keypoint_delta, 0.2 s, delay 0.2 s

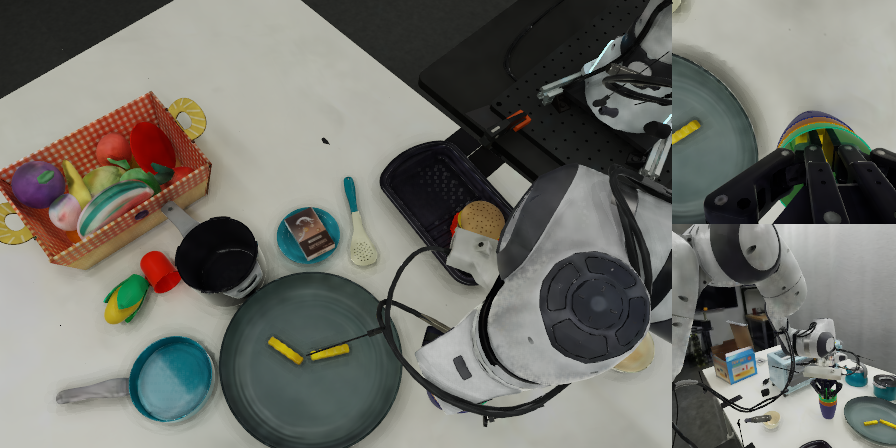R 162 663 140, -2 99 11, 94 5 -33, 10. Camera 756, 0 89 45, 100 -1 0

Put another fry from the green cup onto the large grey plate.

R499473498510500495492499501
